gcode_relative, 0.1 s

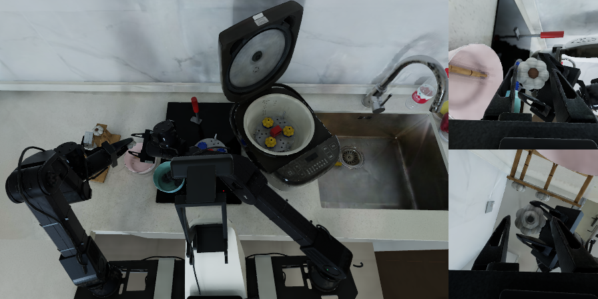R 374 259 345, 32 89 -32, -92 20 -34, 51. L 378 276 344, 66 -69 -29, 8 -32 95, 38. Camera 20 -43 1116, 39 0 -92, -3 -100 -1

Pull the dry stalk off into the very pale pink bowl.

T1 G91 G1 X0.0 Y0.0 Z0.0 A0.0 B0.0 C0.0 S52.2
T2 G91 G1 X-0.6 Y-2.7 Z0.0 A0.0 B0.0 C0.0 S0.0
